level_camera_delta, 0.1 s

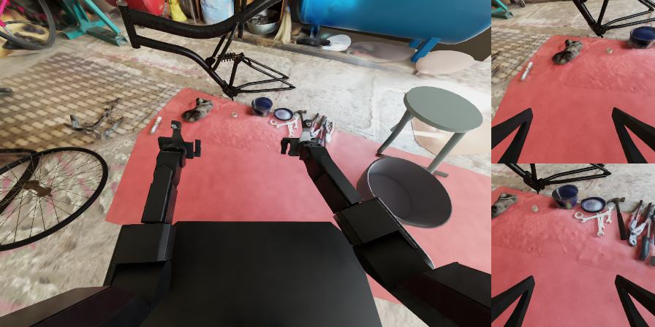R 207 543 414, -13 62 77, 99 11 8, 99. L -248 507 393, -10 51 85, 99 16 2, 99. Base. Camera 770, 0 87 49, 100 0 0

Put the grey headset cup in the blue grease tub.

R485532492487499504500 L500500500
